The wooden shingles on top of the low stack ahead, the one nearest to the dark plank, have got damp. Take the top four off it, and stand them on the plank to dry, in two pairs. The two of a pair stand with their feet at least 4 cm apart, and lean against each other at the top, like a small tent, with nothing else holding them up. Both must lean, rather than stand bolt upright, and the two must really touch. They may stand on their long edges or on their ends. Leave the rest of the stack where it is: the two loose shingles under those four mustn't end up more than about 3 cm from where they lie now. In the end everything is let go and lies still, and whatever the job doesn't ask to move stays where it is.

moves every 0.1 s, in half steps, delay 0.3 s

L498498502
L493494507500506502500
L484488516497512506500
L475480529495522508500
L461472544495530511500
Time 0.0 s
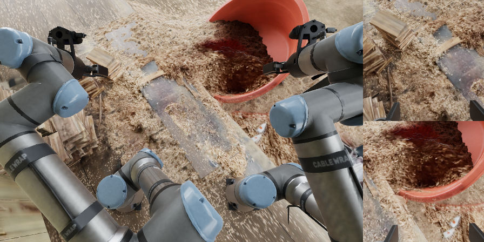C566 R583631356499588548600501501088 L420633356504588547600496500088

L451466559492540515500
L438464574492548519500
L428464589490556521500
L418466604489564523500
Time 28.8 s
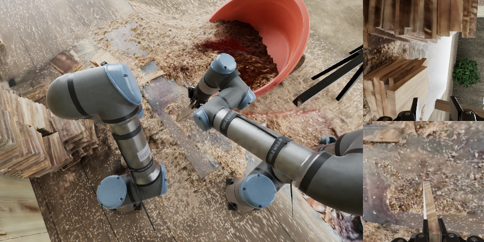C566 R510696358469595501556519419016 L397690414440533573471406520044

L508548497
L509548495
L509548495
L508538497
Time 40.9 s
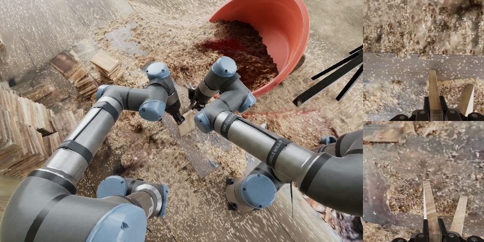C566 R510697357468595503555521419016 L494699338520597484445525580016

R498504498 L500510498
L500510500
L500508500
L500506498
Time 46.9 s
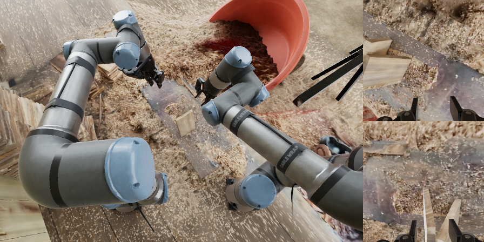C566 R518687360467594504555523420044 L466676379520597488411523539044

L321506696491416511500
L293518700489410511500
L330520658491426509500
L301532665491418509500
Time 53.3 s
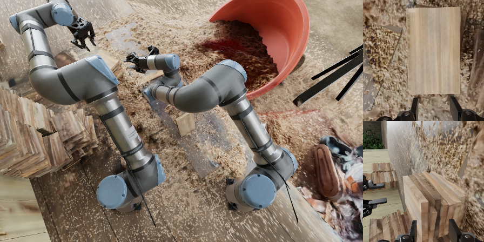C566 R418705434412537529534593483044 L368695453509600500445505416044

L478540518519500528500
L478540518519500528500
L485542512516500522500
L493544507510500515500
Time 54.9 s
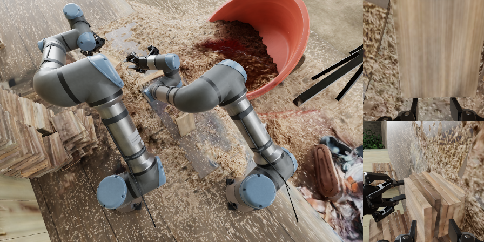C566 R418705434412537529534593483044 L369709453487598516445506417044

L541500472
L535500476
L520490484495500493500
L505480492490500485500
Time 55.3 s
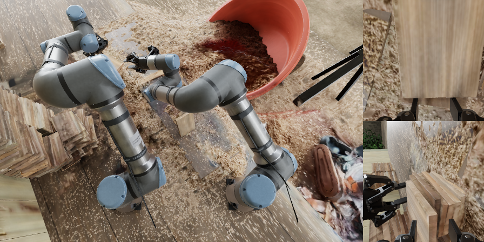C566 R418705434412537529534593483044 L373709450487598516445506417044

L494472499486500478500
L485464504483500474500
L479466506481502472500
L479464506481502472500
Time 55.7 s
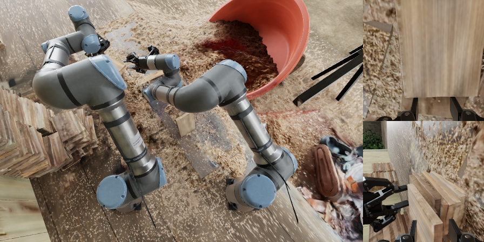C566 R418705434412537529534593483044 L376707448489598514445506417044

L477462506481502470500
L477462506479502470500
L477462506479502470500
L483472504485502476500
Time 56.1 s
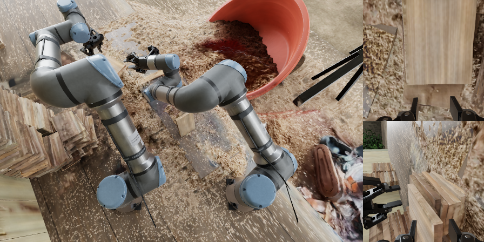C566 R418705434412537529534593483044 L374703449500600507445506417044

L488482501490500485500
L494492499495500491500
L496498500
hold
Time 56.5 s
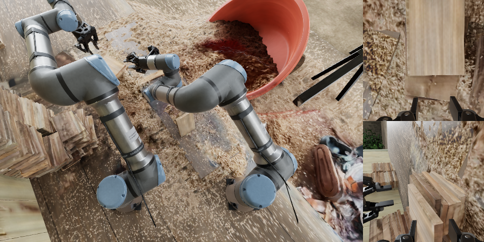C566 R418705434412537529534593483044 L372698450511599499445505417044

L498504500
L498504500
L498504500
hold
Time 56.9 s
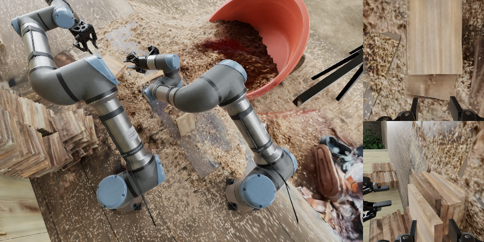C566 R418705434412537529534593483044 L371697450514599498445506417044

hold
hold
hold
hold
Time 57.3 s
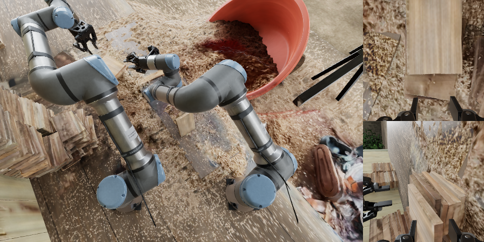C566 R418705434412537529534593483044 L371697450514599497445506417044

R490506501
R480510502
R476512501
R468520502
R464526502
R468524502
R466524502
R464526502500502500500
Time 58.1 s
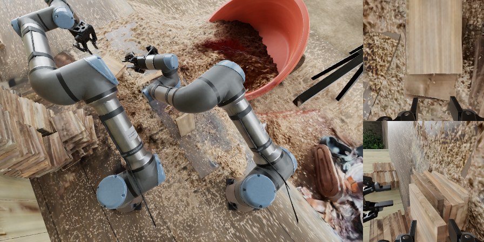C566 R415705434412537530534593484044 L371698450514599497445506417044

R468524502
R476520501
R484516500
R490510499500500500460
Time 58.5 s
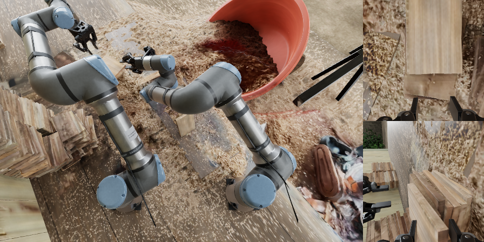C566 R411707434412537530533593484044 L371698450514599497445506417044

R494506499500500500460
R498504500500500500460
R500500500
R498488500500500500465
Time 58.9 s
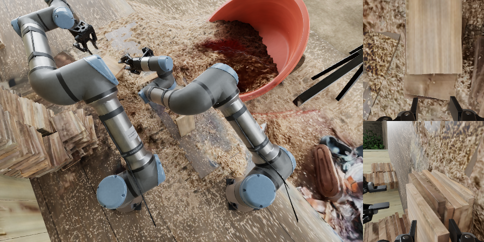C566 R409709435412537530533593484044 L371698450514599497445506417044

R496476502498500500475
R494466501498500500475
R494458501498500500475
R494450503
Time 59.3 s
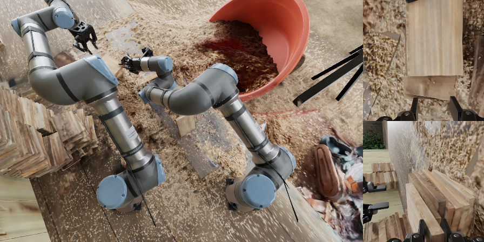C566 R408709435412537530533593484025 L371697450514599497445506417044

R494448503
R492448503500500500478
R492448503500500500479
R494448503502500500480
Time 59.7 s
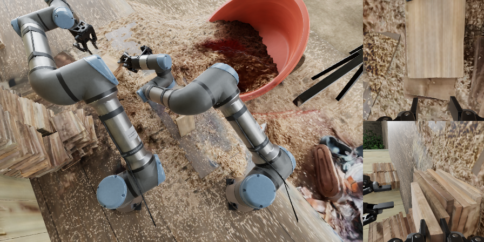C566 R407705435412537530533593483022 L371697450514599497445506417044

R498448504500500500481
R504448504500500500483
R508448503500500500483
R514444504502500500484
